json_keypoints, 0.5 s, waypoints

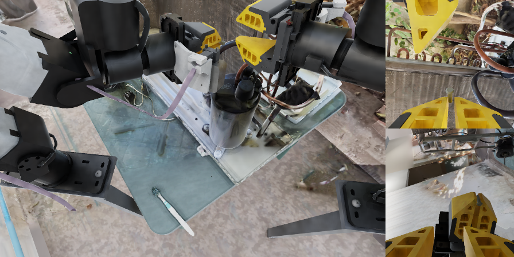R 202 -18 476, 51 83 -21, -31 -5 -95, 25. L 222 30 432, 58 -76 -29, -38 6 -92, 4. Camera -89 7 722, 44 12 -89, 13 -99 -7
{"right": {"points": [140.4, -117.4, 501.6, 209.3, -16.6, 498.0, 195.0, -18.7, 454.8]}, "left": {"points": [152.7, 122.1, 466.0, 217.3, 31.1, 420.4, 226.6, 29.6, 442.8]}}

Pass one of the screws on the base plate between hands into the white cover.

{"right": {"points": [140.4, -120.2, 499.2, 213.3, -22.2, 496.2, 198.5, -23.3, 452.8]}, "left": {"points": [152.2, 113.8, 492.7, 214.8, 16.6, 458.8, 221.7, 16.3, 479.4]}}
